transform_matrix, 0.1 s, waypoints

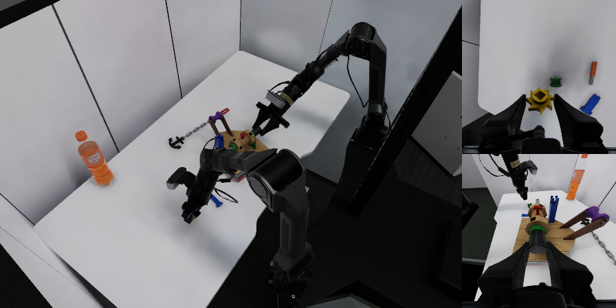R 319 -68 112, 21 88 -43, 97 -23 0, 30. L 321 310 80, 16 35 -92, 19 -93 -31, 52. Camera -38 620 937, 36 -51 -78, -82 -57 0
right matrix: 0.106 0.972 0.210 0.319 0.419 -0.235 0.877 -0.068 0.902 -0.005 -0.433 0.112; gripper: 0.030
left matrix: 0.969 0.185 0.163 0.321 0.120 -0.931 0.345 0.310 0.216 -0.315 -0.924 0.080; gripper: 0.052

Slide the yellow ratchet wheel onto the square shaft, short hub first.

right matrix: 0.110 0.971 0.210 0.318 0.418 -0.237 0.877 -0.067 0.902 -0.009 -0.432 0.113; gripper: 0.015
left matrix: 0.930 -0.190 0.314 0.340 -0.309 -0.867 0.391 0.291 0.198 -0.461 -0.865 0.094; gripper: 0.039
